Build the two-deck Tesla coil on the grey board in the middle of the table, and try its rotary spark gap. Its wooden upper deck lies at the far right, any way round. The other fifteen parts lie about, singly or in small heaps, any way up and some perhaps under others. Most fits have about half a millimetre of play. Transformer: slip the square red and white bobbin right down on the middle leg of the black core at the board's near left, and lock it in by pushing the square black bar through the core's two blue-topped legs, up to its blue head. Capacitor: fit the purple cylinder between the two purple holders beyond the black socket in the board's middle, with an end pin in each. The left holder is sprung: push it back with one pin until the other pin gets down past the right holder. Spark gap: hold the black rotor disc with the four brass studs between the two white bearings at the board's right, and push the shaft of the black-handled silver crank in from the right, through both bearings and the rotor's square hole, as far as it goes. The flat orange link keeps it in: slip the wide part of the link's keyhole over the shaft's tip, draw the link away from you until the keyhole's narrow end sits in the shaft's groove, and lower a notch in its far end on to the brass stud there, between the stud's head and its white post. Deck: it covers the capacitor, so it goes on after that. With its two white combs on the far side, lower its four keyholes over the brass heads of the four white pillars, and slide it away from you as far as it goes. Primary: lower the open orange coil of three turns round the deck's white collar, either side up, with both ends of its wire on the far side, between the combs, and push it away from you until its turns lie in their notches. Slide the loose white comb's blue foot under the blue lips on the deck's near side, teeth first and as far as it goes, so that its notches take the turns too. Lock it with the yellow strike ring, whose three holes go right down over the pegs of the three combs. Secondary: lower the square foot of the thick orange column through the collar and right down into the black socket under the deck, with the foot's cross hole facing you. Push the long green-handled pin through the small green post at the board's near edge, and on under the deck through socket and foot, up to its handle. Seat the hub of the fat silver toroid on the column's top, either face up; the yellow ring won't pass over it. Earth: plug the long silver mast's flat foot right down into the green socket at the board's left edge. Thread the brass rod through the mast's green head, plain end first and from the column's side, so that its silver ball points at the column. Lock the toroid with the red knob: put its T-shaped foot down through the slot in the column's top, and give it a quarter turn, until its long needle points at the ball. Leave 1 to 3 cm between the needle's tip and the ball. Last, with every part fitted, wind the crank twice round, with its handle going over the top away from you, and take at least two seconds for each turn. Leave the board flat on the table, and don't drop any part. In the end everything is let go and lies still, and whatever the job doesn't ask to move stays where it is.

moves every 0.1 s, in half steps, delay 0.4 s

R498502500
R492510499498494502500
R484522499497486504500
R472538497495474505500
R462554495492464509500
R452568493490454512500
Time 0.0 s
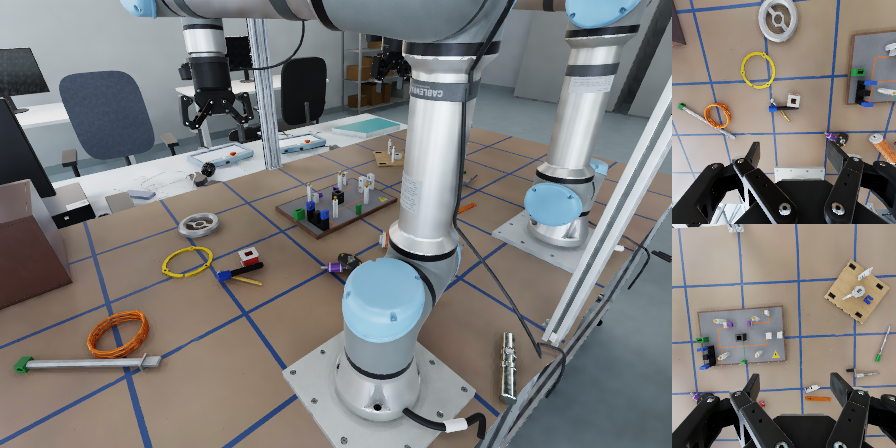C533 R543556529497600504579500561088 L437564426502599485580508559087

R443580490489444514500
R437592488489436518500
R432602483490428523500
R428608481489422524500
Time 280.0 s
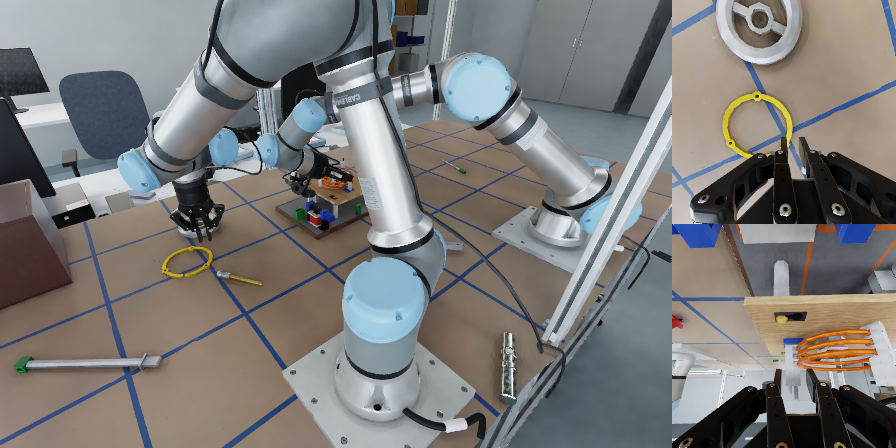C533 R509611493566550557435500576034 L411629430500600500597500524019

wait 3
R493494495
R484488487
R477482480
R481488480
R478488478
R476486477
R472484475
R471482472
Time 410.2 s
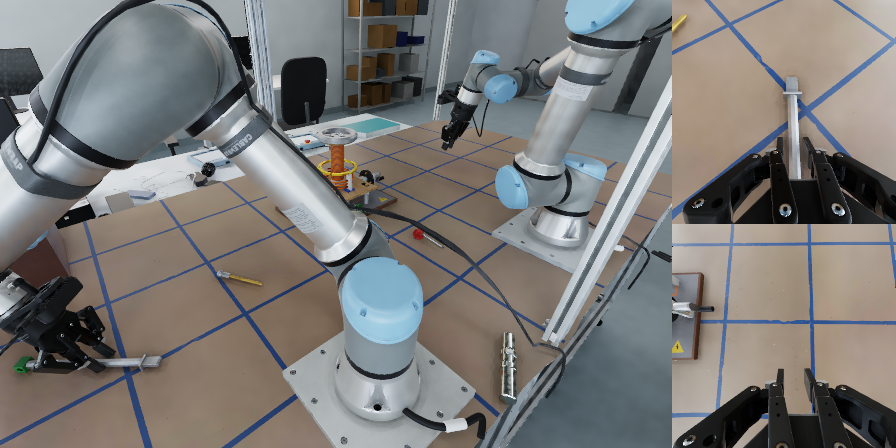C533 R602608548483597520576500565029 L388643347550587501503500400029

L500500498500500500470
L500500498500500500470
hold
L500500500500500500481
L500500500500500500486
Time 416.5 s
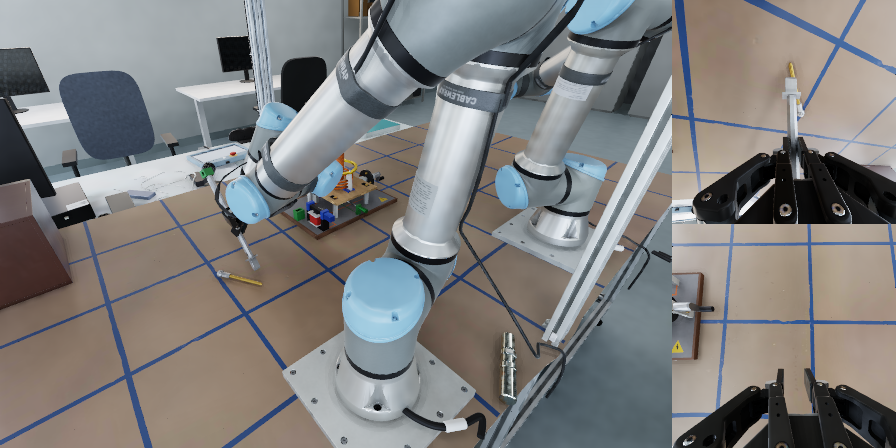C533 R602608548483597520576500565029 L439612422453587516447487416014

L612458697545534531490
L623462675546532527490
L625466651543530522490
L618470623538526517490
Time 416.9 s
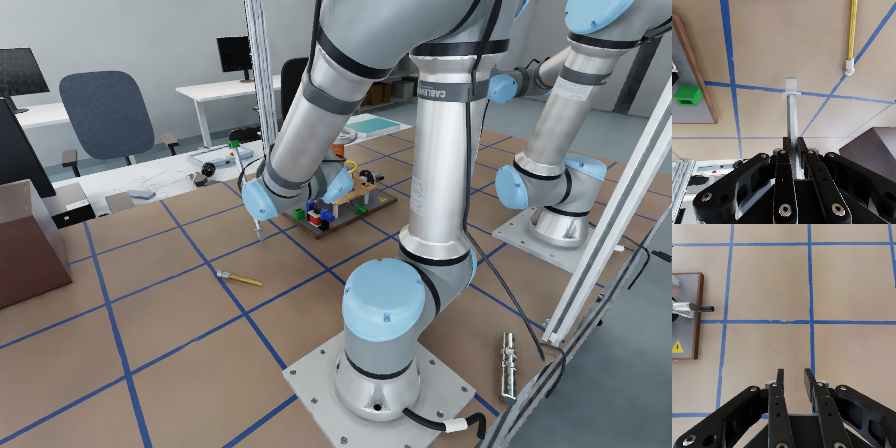C533 R602608548483597520576500565029 L445607449443573537437490423014

L600476596530520514490
L577484567523514508490
L549490542515510505490
L528496523508506503490
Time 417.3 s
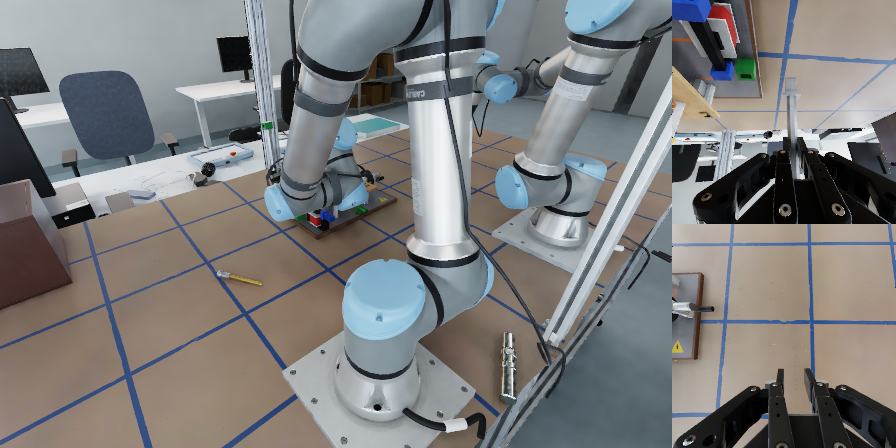C533 R602608548483597520576500565029 L459603470442557557428496431014

L514498513
L505500507
L501500504
L499500504
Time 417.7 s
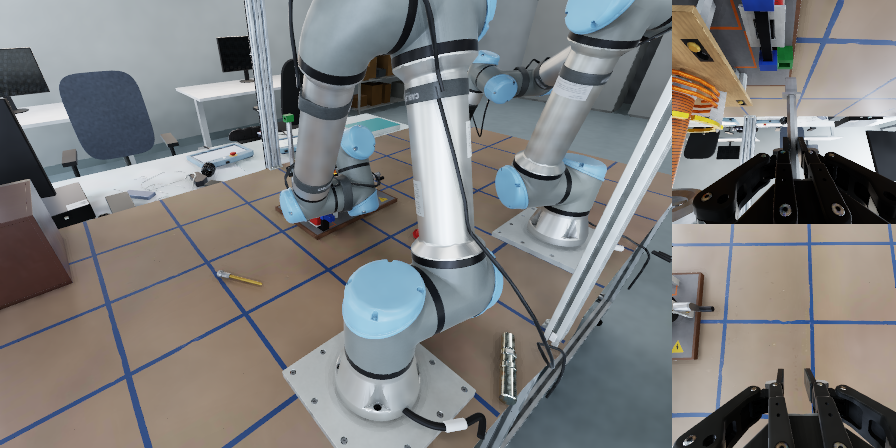C533 R602608548483597520576500565029 L468601477443550566424500435014

hold
hold
hold
hold
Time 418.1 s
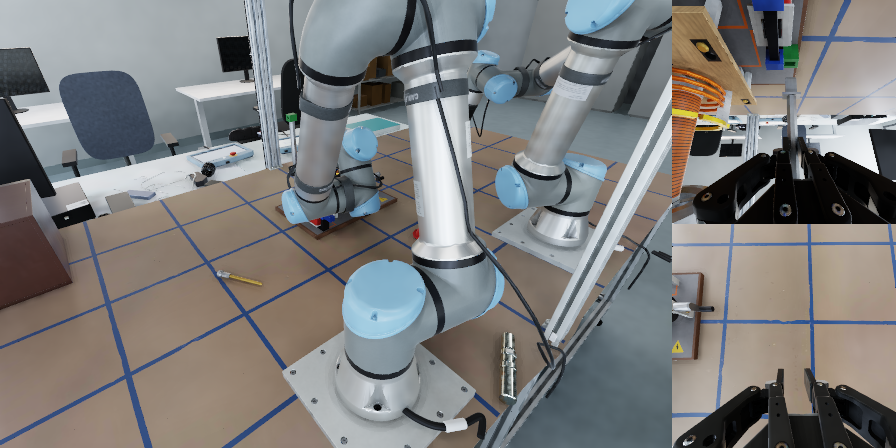C533 R602608548483597520576500565029 L469600478444549566424500435014

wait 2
L500514498
L500524498
L500524498
L500528498
L500528498
L500524500
L500522500
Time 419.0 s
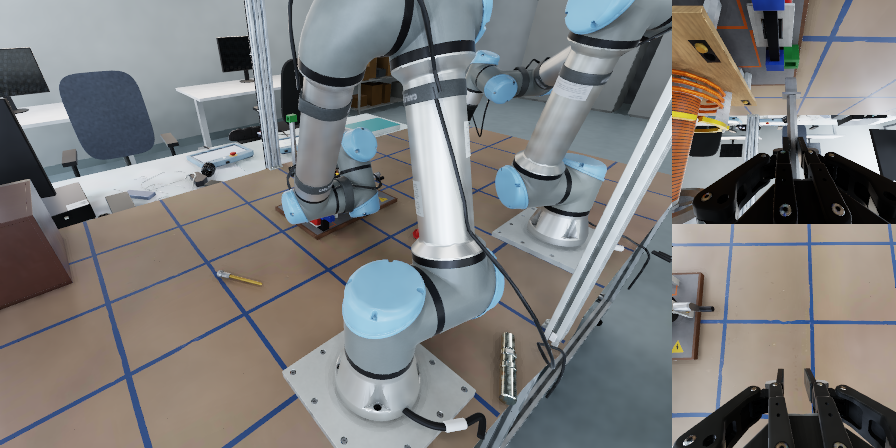C533 R602608548483597520576500565029 L469602478444549566424499435014

L500518500
L500516498
L500514498
L500514498
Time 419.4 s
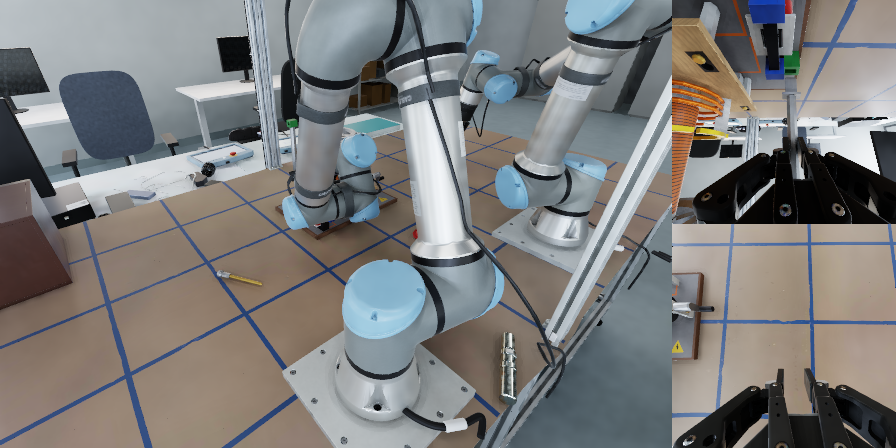C533 R602608548483597520576500565029 L469605478444549566424499435014

L500512498
L500510498
L500510500
L498510500
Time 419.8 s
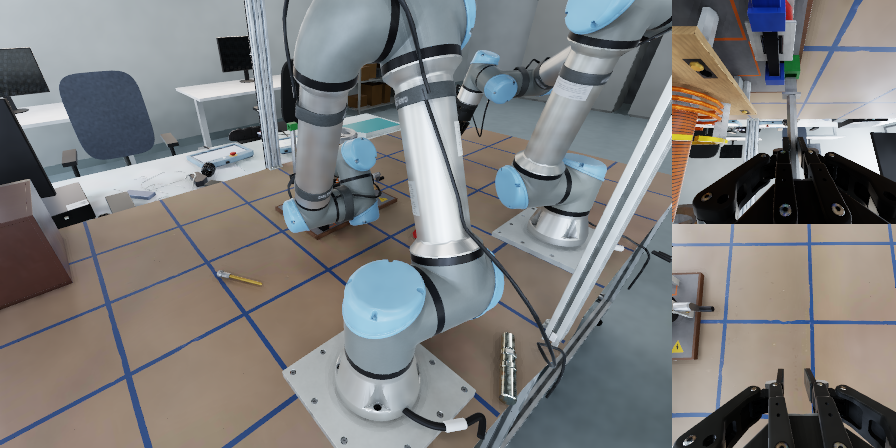C533 R602608548483597520576500565029 L469607478444549566424499435014

L498512500
L498514500
L500516500
L500512498
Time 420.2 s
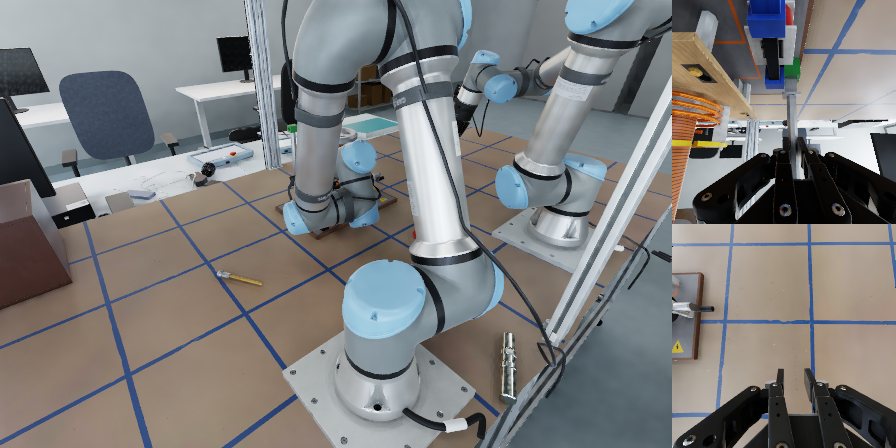C533 R602608548483597520576500565029 L469608478444549566424499435014

L500512498
L500512498
L500512498
L500512500
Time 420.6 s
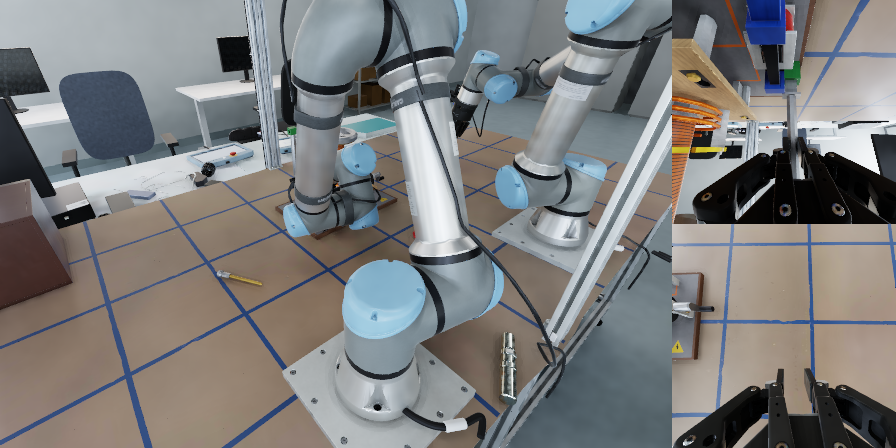C533 R602608548483597520576500565029 L469610478444549566424499435014

L500510500
L500510500
L500508500
L500508500
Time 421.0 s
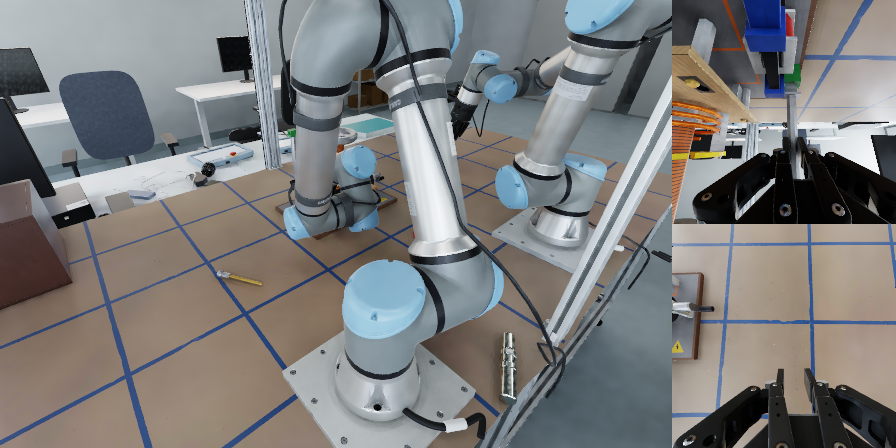C533 R602608548483597520576500565029 L469612478444549566424499435014

L500508500
L500508500
L500506500
L500506500
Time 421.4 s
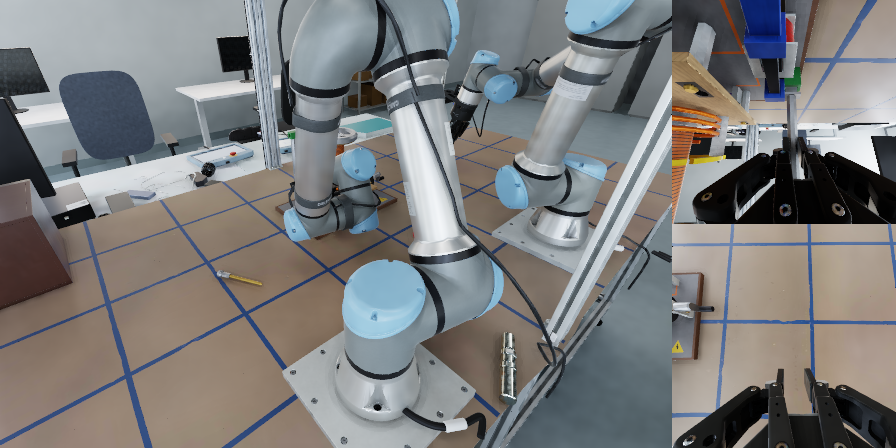C533 R602608548483597520576500565029 L469613478444550566424499435014

L500506500
L498506500
L498506500
L500506500
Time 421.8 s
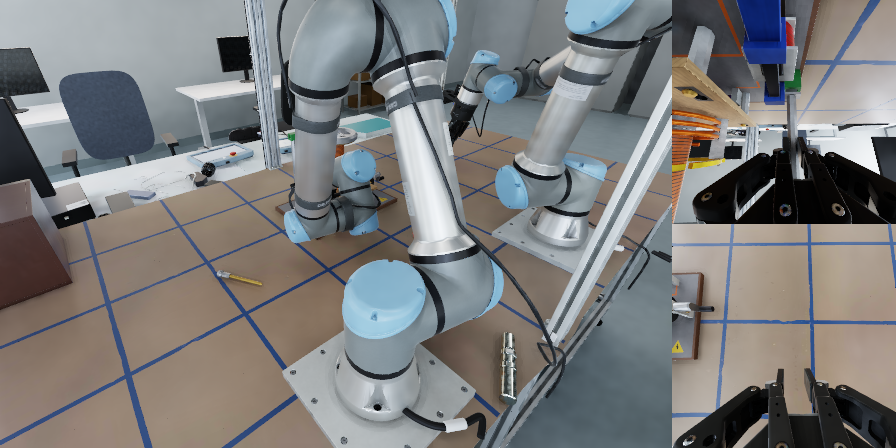C533 R602608548483597520576500565029 L469614478444550566424499435014

L500504500
hold
hold
hold
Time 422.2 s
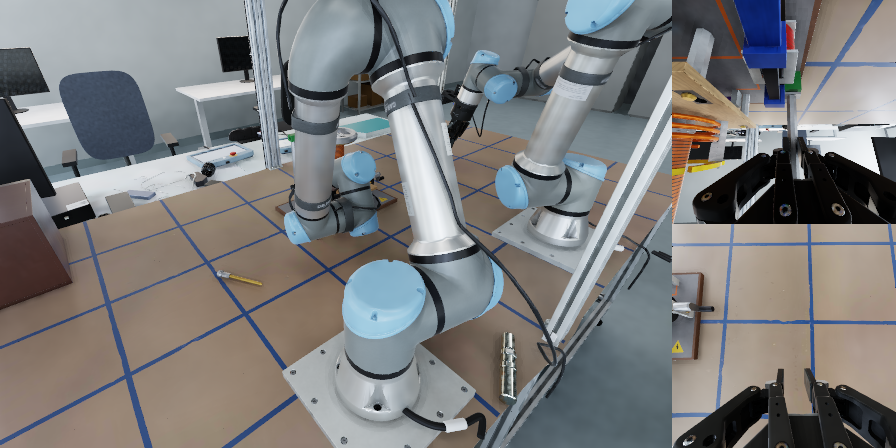C533 R602608548483597520576500565029 L469615478444550566424499435014

hold
L498500500500500498514
L500500500500500498514
L500500500500500498513
L500500498500500500513
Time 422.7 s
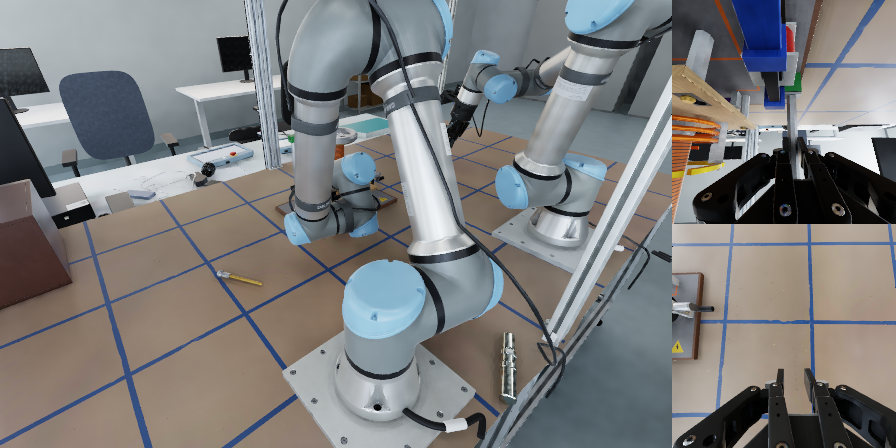C533 R602608548483597520576500565029 L469615478444549566424499435014

L500500498500500500512
hold
hold
hold
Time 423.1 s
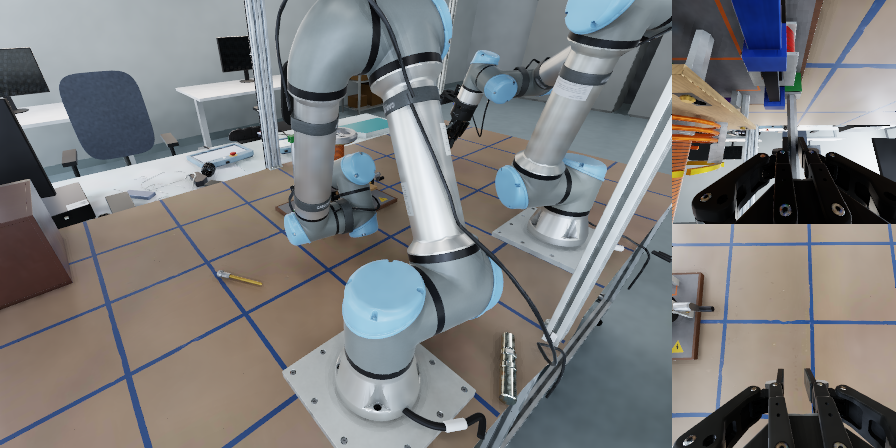C533 R602608548483597520576500565029 L469615478444550566424500435028

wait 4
L505496495
L510492490
L513488484
L517486483
L517488483
L517488485
L515490484
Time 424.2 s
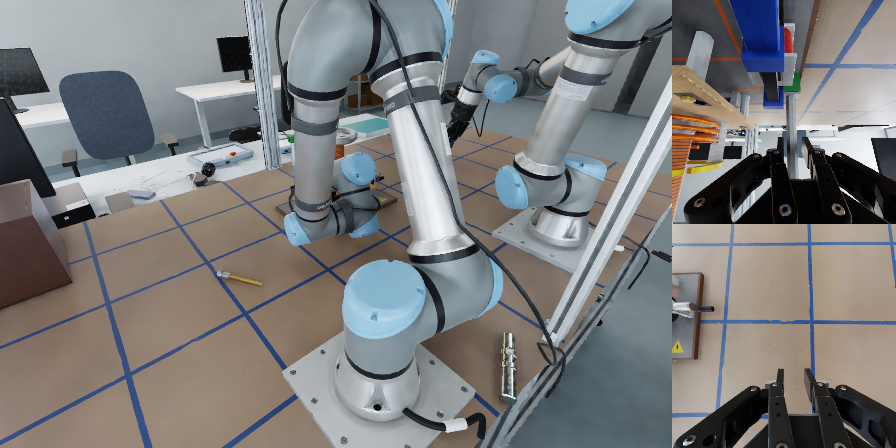C533 R602608548483597520576500565029 L469615477444549566424500435027

L515490486
L512490488
L512492488
L510492490
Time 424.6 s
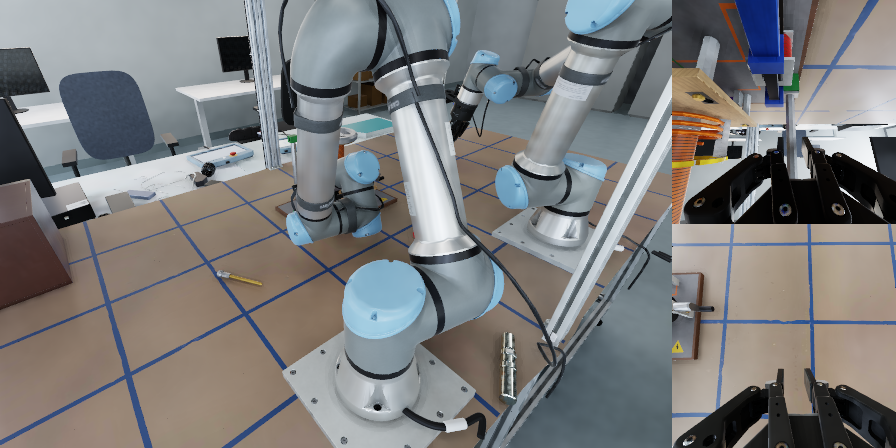C533 R602608548483597520576500565029 L471613475444549566424500435027

L510494492
L510494492
L509496494
L507496493
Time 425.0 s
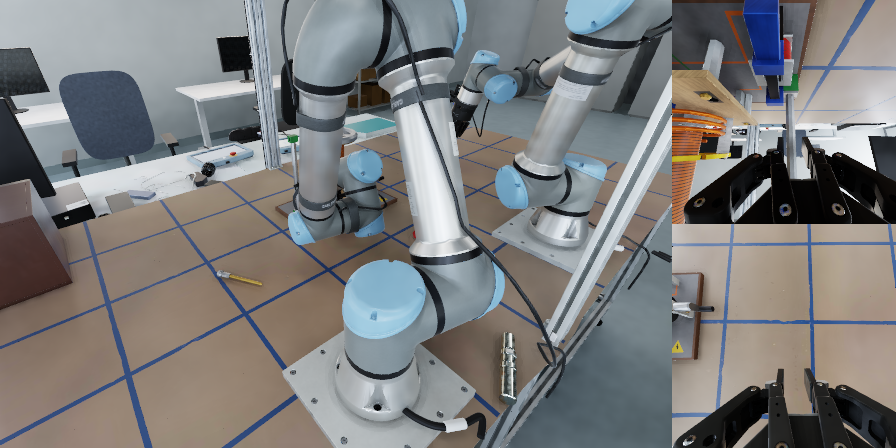C533 R602608548483597520576500565029 L472612474444549566424500435027

L507496493
L507496493
L507496495
L507496495
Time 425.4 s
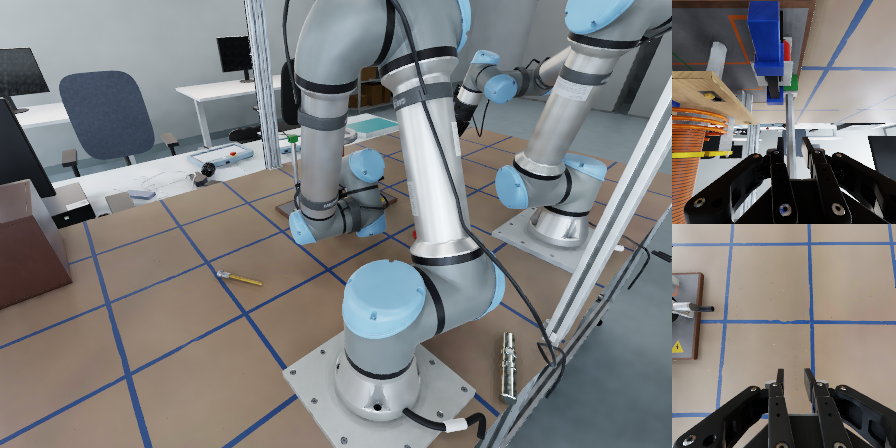C533 R602608548483597520576500565029 L473611473444549566424500435027

L507498495
L507498495
L507498495
L507498495
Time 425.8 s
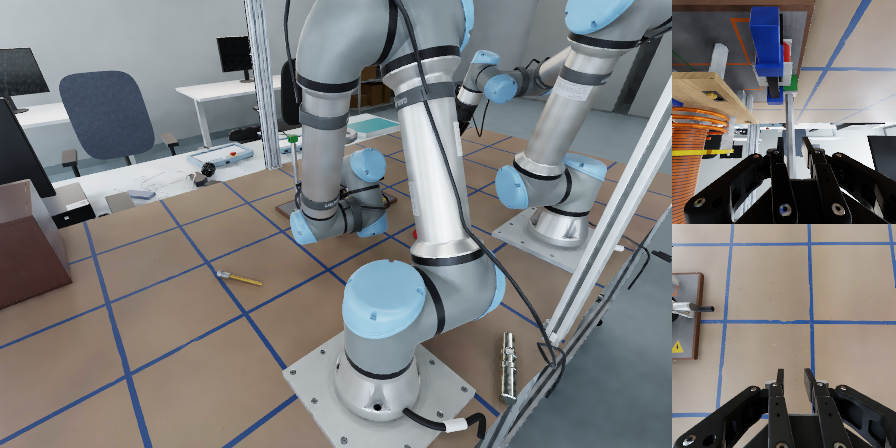C533 R602608548483597520576500565029 L474610472444549566424500435027

L507496495
L505498495
L505498497
L502500498
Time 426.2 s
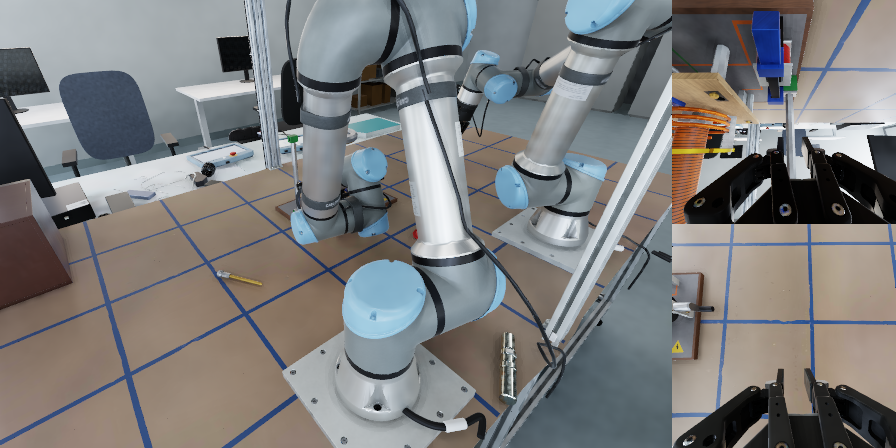C533 R602608548483597520576500565029 L474610471444549566424500435027

L502500498
hold
hold
L502500490498498498500
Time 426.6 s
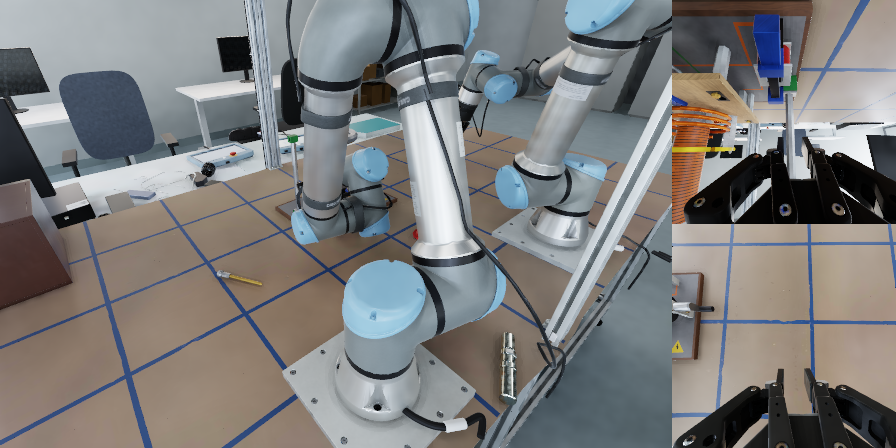C533 R602608548483597520576500565029 L475610471444550566424500435027

L501496464491494492500
L503494427482488487500
L507496385473482481500
L510502355468478476500
L516510344468478476500
L517514365473480481500
L514512403482486487500
L509510441489492492500
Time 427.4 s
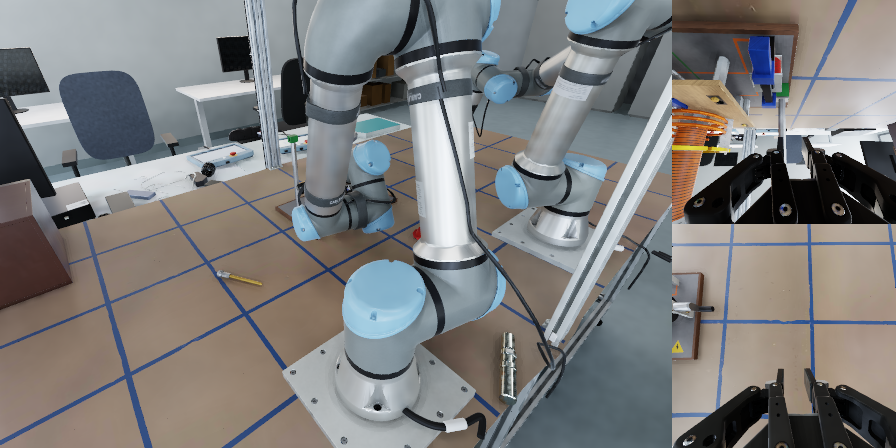C533 R602608548483597520576500565029 L475609461444558559427499431027

L504506468495496495500
L501502484
L501502494
hold
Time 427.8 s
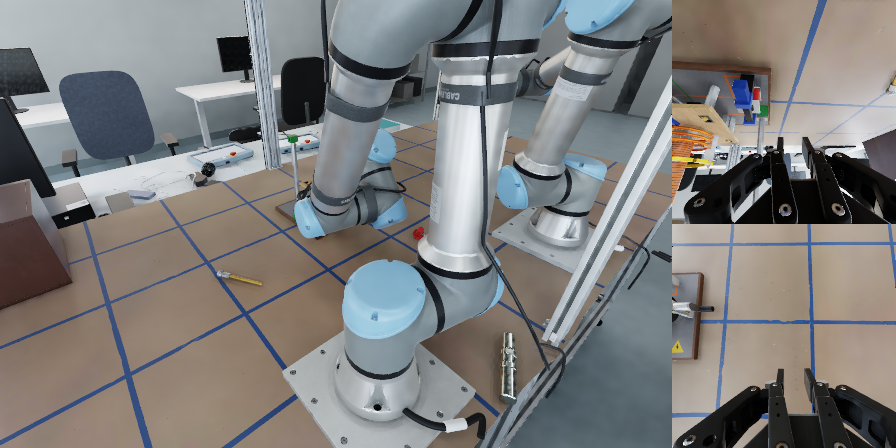C533 R602608548483597520576500565029 L477610446445568548432497426027

hold
hold
L494502501498498500500
L476512498492496497500
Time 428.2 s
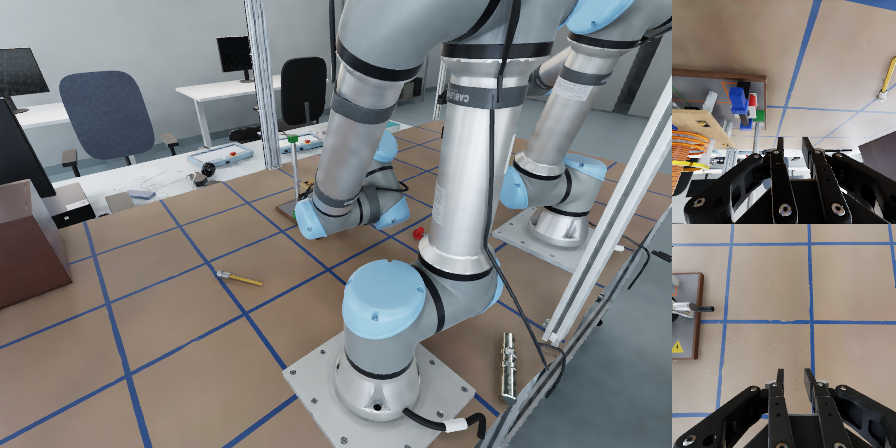C533 R602608548483597520576500565029 L478611444445569547433497426027

L450524495487490492500
L421538488481484484500
L393552476474480475500
L369562462469474468500
L354566443465470459500
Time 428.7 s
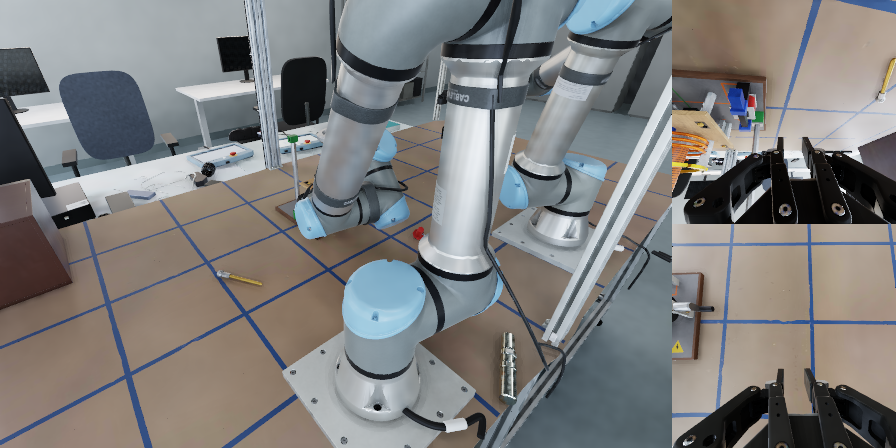C533 R602608548483597520576500565029 L476611444445570545434497425027

L345566425466464453500
L345562405467462447500
L351554389470458442500
L366544378474458440500
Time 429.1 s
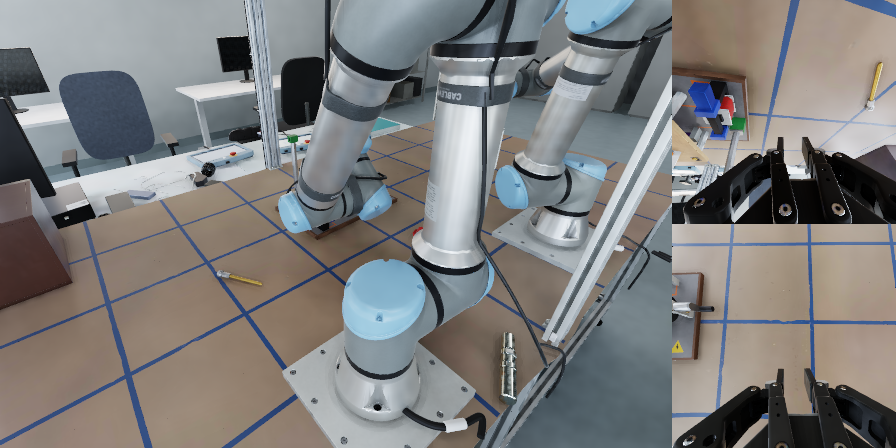C533 R602608548483597520576500565029 L463618441450580532440495420027

L383532375480458441500
L403520376486460445500
L421510388491464452500
L440504404493470458500
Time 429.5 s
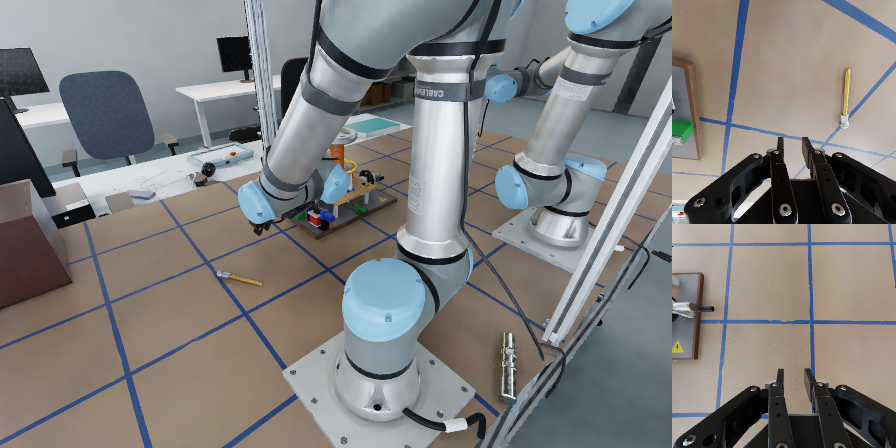C533 R602608548483597520576500565029 L444625429466593513453495412027

L460500430496478469500
L474498455497486481500
L486498475498492489500
L492500488
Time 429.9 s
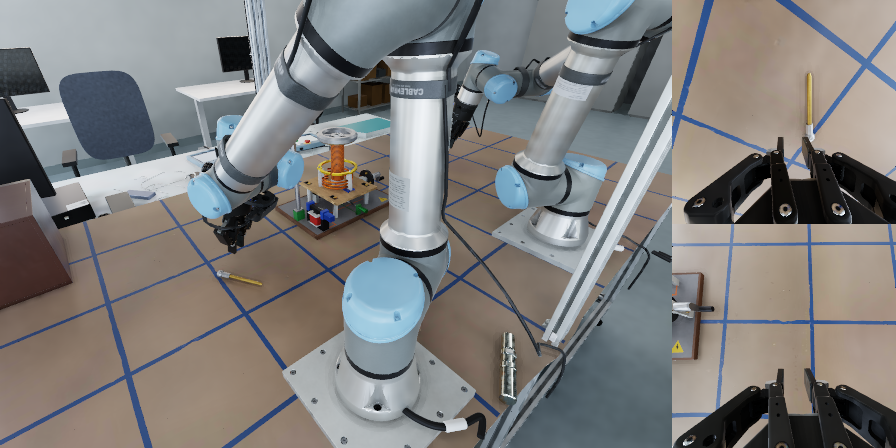C533 R602608548483597520576500565029 L433628415486599503468498405027

L495500495
L496500497
hold
hold
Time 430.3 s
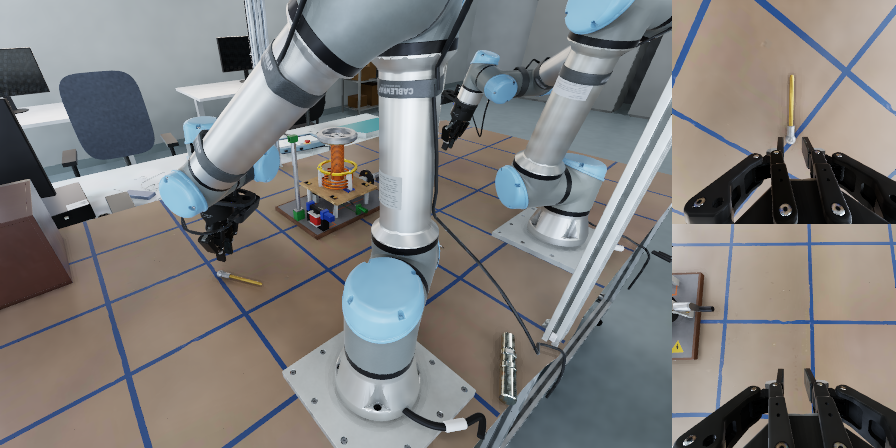C533 R602608548483597520576500565029 L430627410494600501473500404027

hold
hold
hold
L500512502
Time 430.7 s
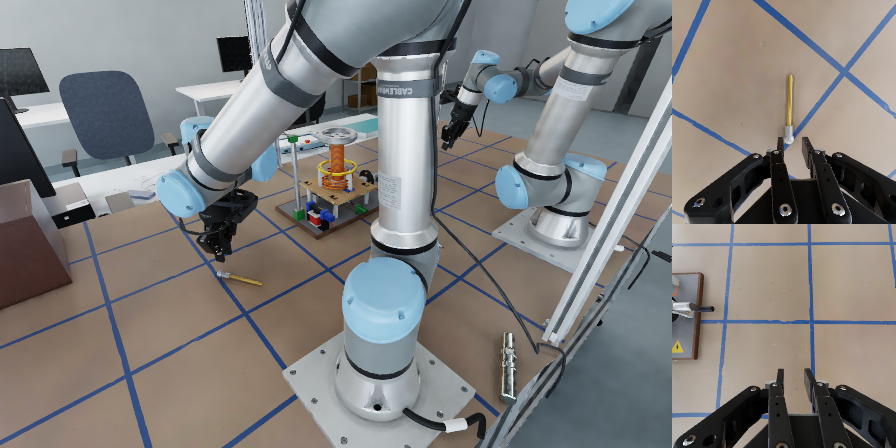C533 R602608548483597520576500565029 L430628409495600501474499404027

L500524502
L499534504
L500540502
L500542502
L500540502
L502536502
L502534502
L502530500
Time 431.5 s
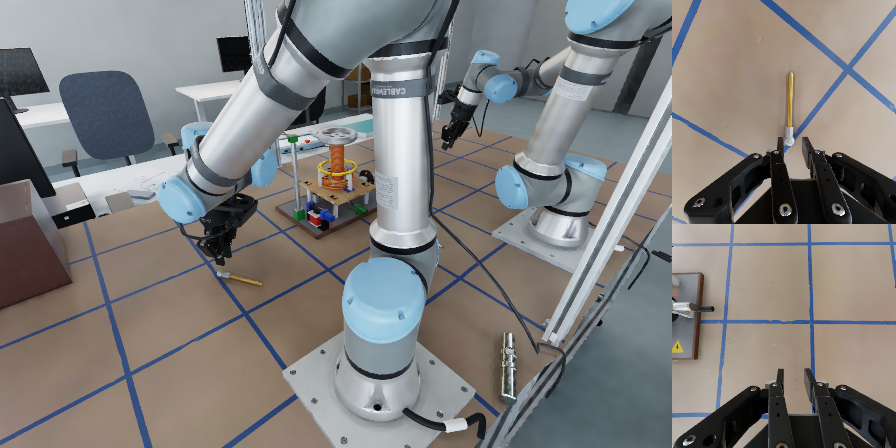C533 R602608548483597520576500565029 L429631409494600501473499404027

L502528500
L502520500
L502518500
L502518500
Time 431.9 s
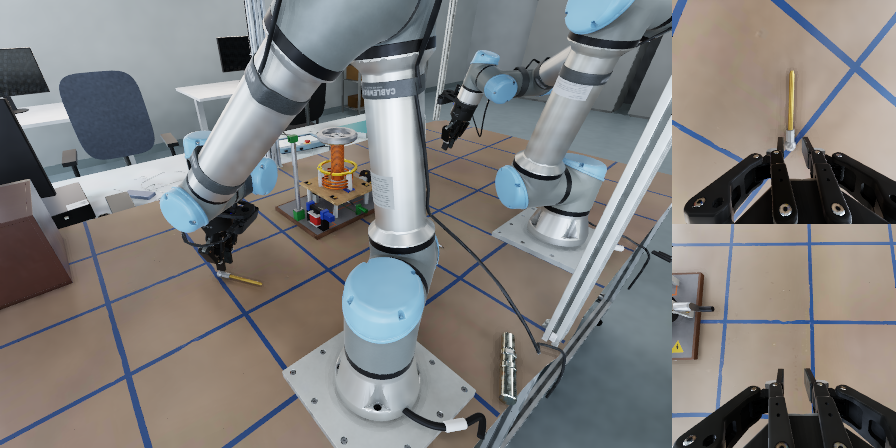C533 R602608548483597520576500565029 L429636410494600501473499404027

L502518500
L502516500
L500516500
L500514500
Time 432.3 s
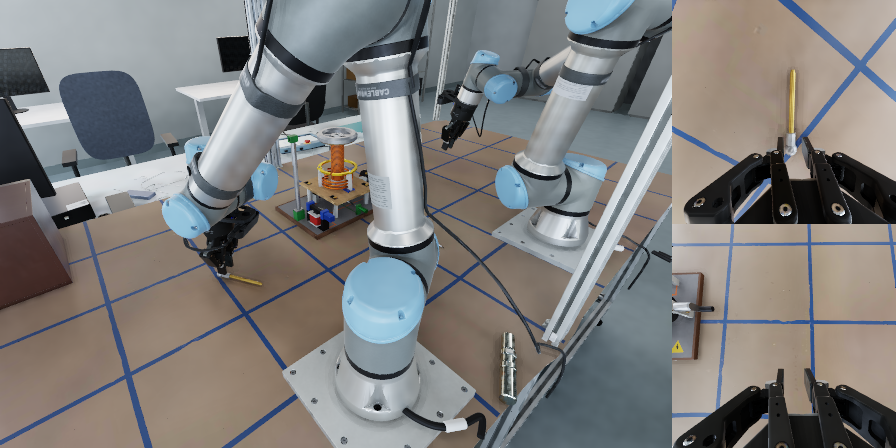C533 R602608548483597520576500565029 L429638410494600501473499404027

L500514500
L502512500
L502512500
L502510500
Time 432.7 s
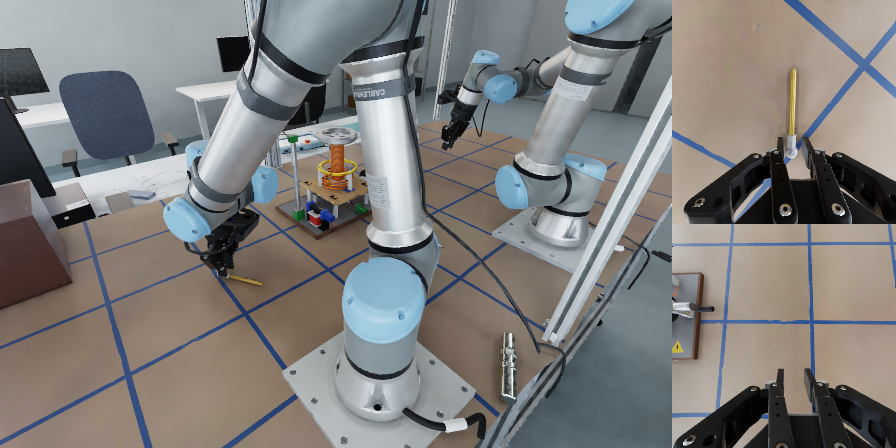C533 R602608548483597520576500565029 L429640410494600501473499404027

L502510500
L502508500
L502508500
L502508500
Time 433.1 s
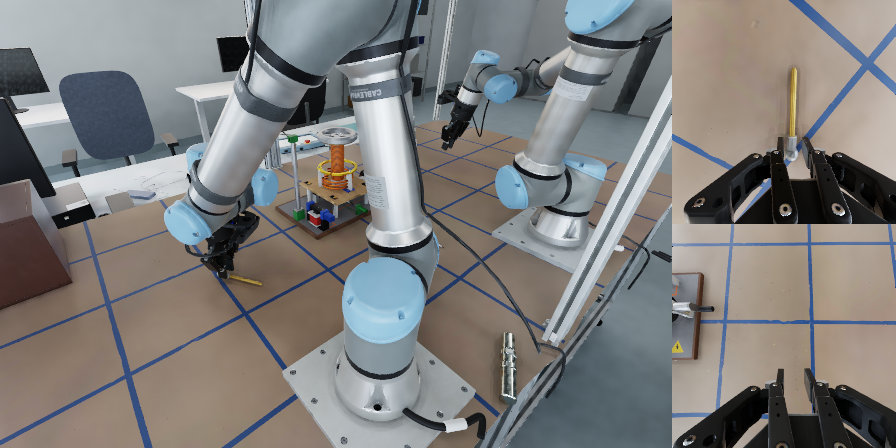C533 R602608548483597520576500565029 L429641410494600501473499404027

L502510500
L502510500
L502510500
L502510500
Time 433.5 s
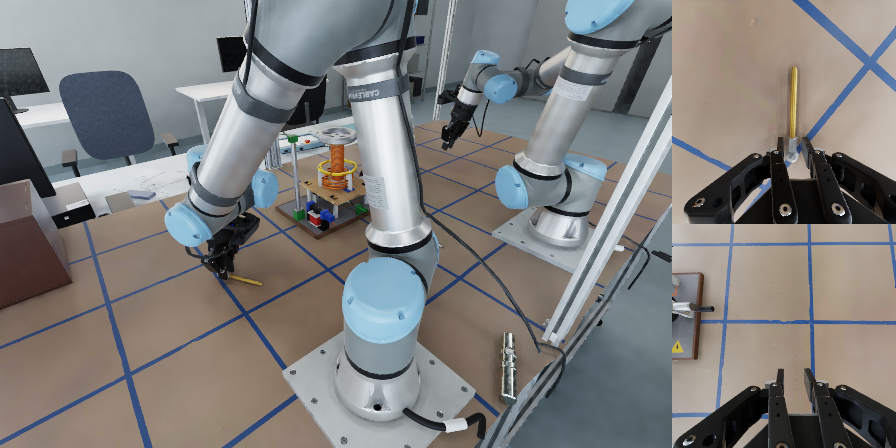C533 R602608548483597520576500565029 L429642410494600501473499404027

L502508500
L502506500
hold
hold
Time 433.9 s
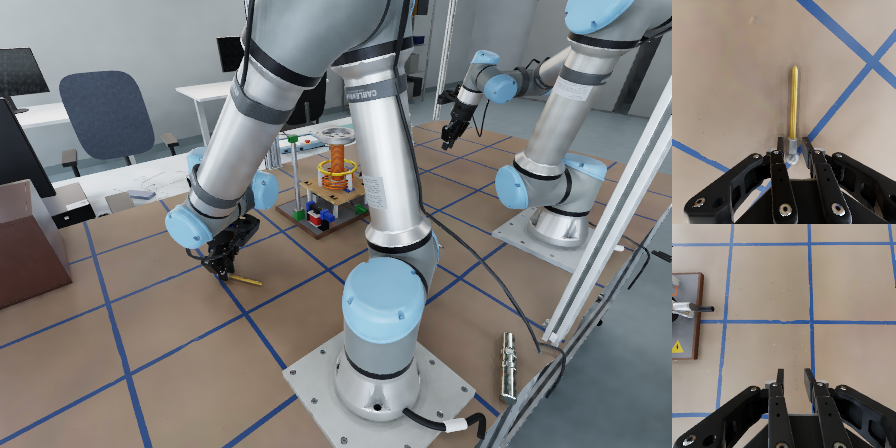C533 R602608548483597520576500565029 L429643410494600501473499404027

hold
hold
hold
hold
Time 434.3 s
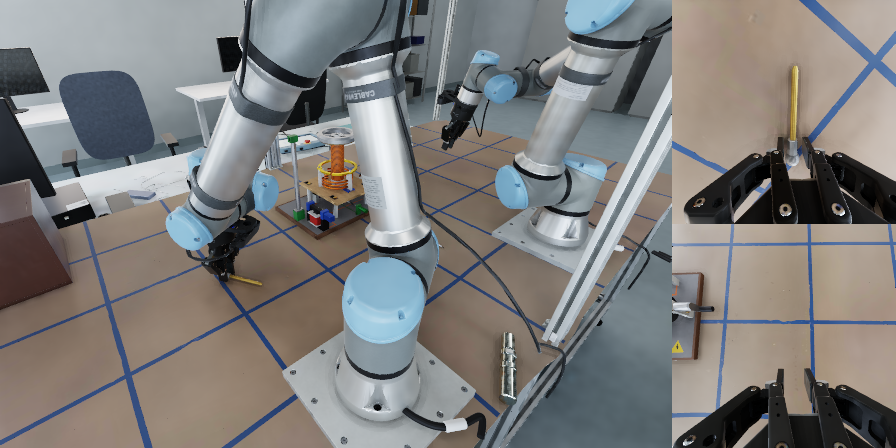C533 R602608548483597520576500565029 L429644410494600501473499404027

L500498500502500500472
L500498500502500500472
L500498500502500500472
hold
L498498500500500500483
L498498500500500500486
L498500500500500500486
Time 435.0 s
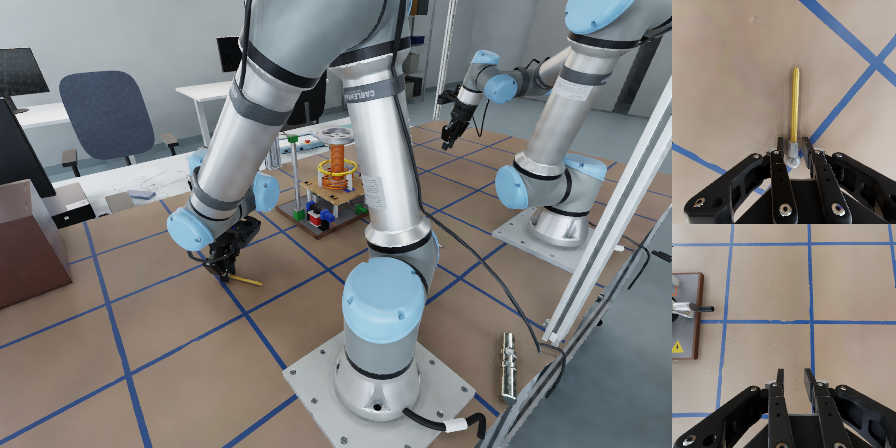C533 R602608548483597520576500565029 L429644410494600501473500404016

L498500500500500500486
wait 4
L502490500
L502478500
L502474500
L500464500
L500460500
L500454500
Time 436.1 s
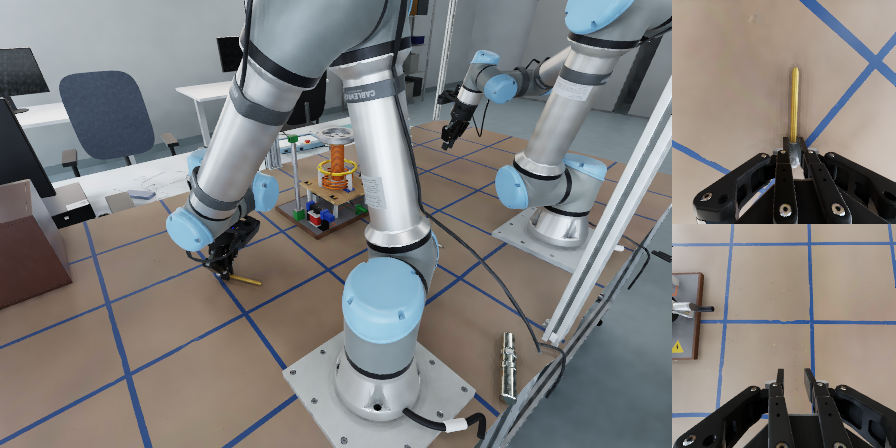C533 R602608548483597520576500565029 L429644410494600502473500404014

L500458500
L500468500
L500480500
L500488500
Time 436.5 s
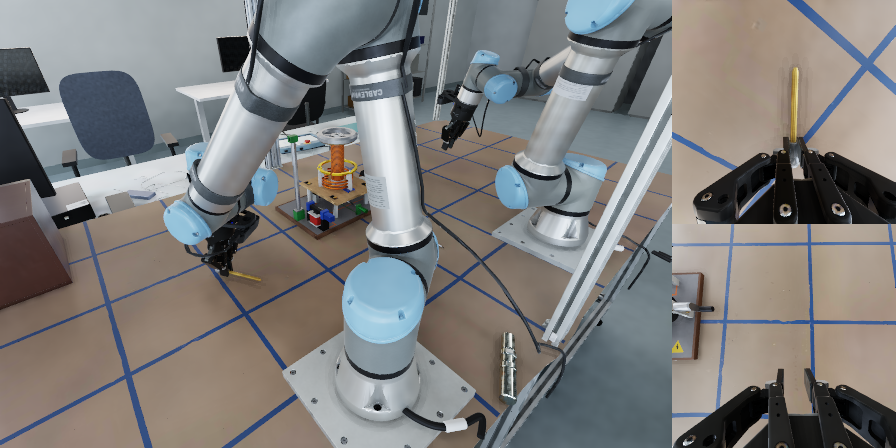C533 R602608548483597520576500565029 L429639410494600502473500404014

L500494500
hold
hold
hold
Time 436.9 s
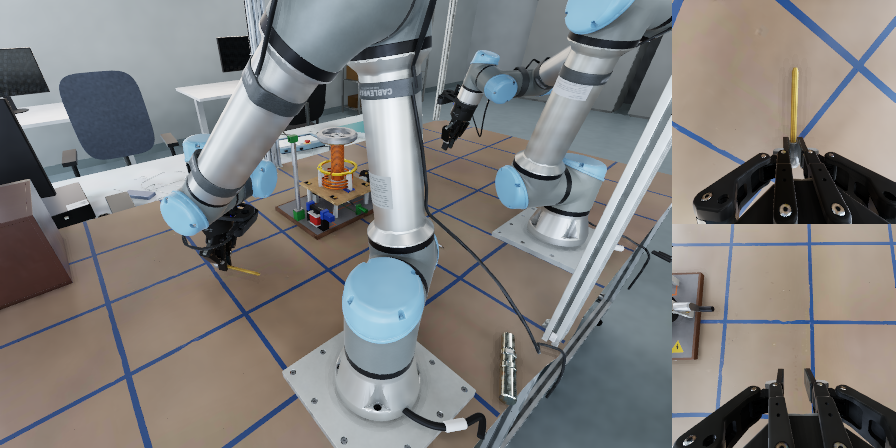C533 R602608548483597520576500565029 L429636410494600502473500404014

hold
L499494508498504500490
L490480531498516500490
L484454564498534500490
L479424606496556497490
L481392649496578497490
L490358687496598497490
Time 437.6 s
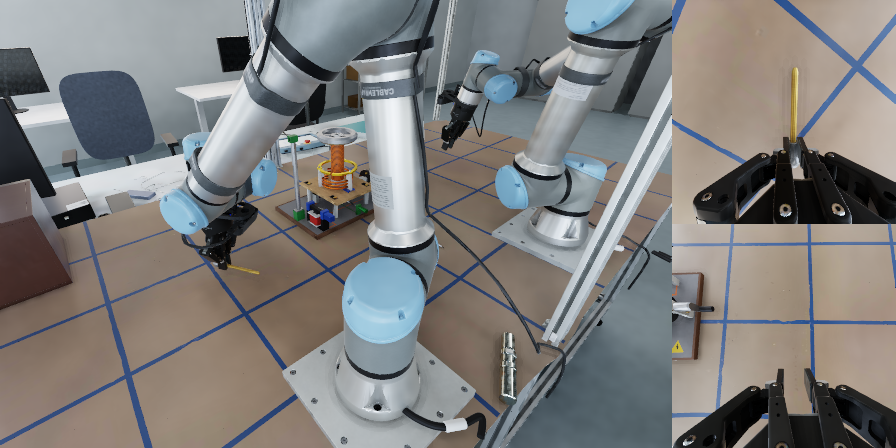C533 R602608548483597520576500565029 L429635410494600502473500404014

L511326718494614497490
L517358676496592499490
L543338687496600499490
L570318694496608499490
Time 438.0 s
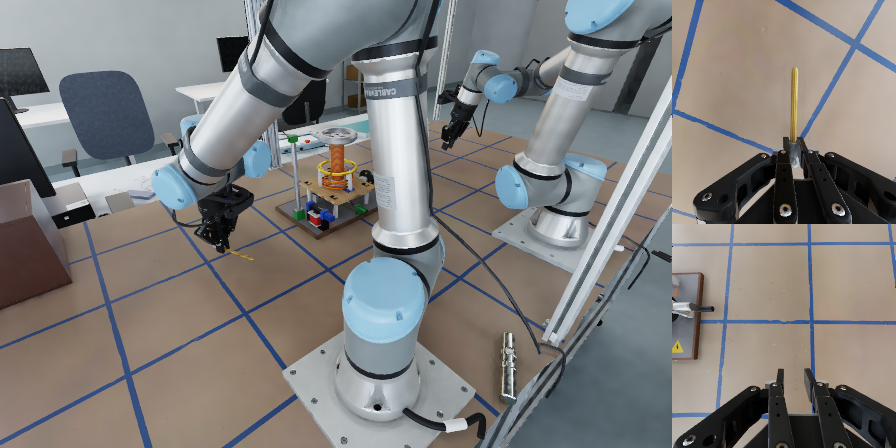C533 R602608548483597520576500565029 L426625424495600502450499414014

L563352654496586499490
L591330661496596499490
L616318657496602499490
L600354622496580497490
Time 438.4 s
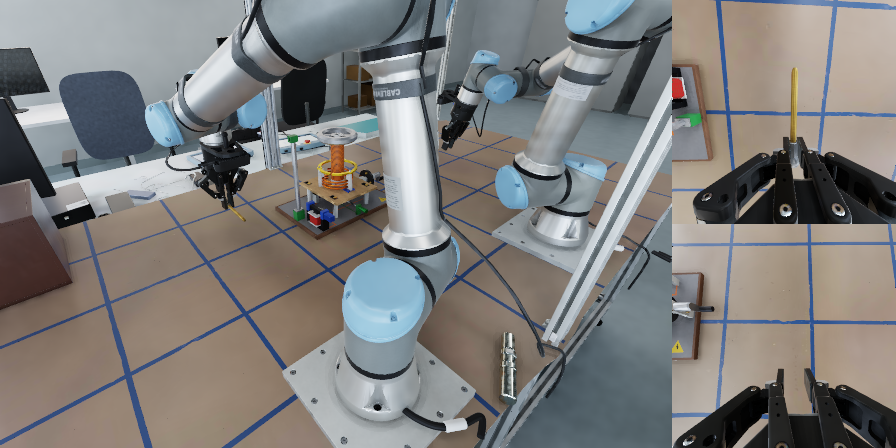C533 R602608548483597520576500565029 L428605447496600502418498442014

L620342620496586497490
L631342607496586497490
L639344599496586499490
L634358581498578500490
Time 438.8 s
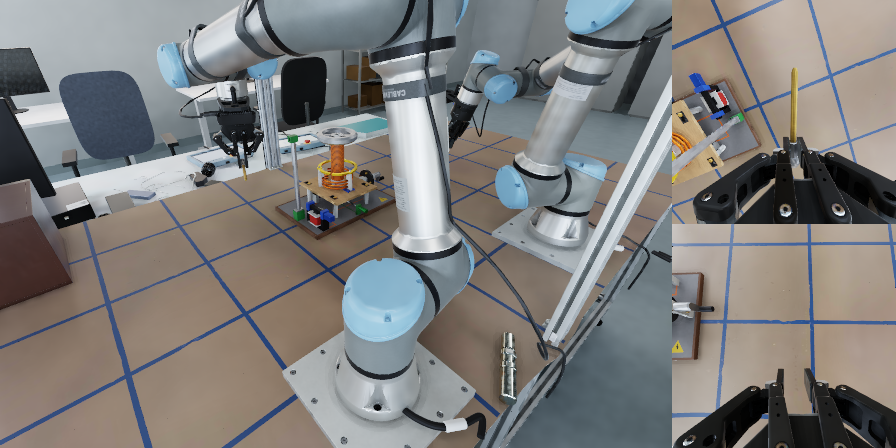C533 R602608548483597520576500565029 L439584467497600502402498480014

L607392558498560500490
L573430536498540500490
L543460520498524500490
L523482510498512500490
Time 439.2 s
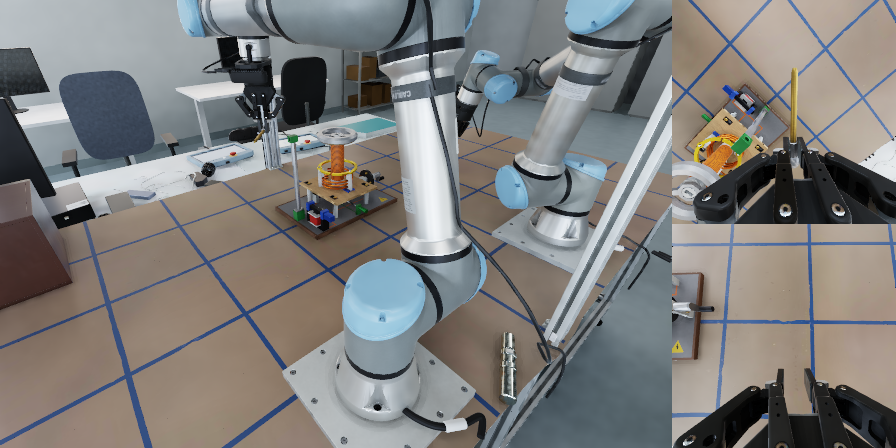C533 R602608548483597520576500565029 L454565479499600501401498514014

L511494506
L506500503
L504502503
hold
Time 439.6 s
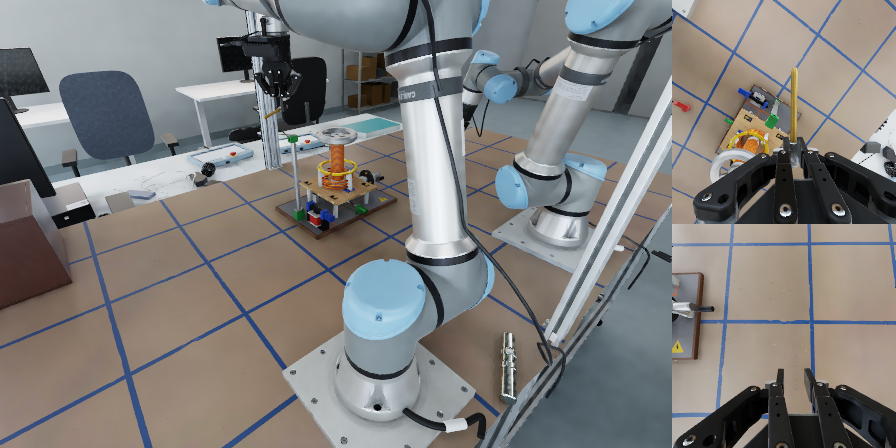C533 R602608548483597520576500565029 L462556483499600501405499530014

hold
hold
L514510511500508500490
L557530535500530500490
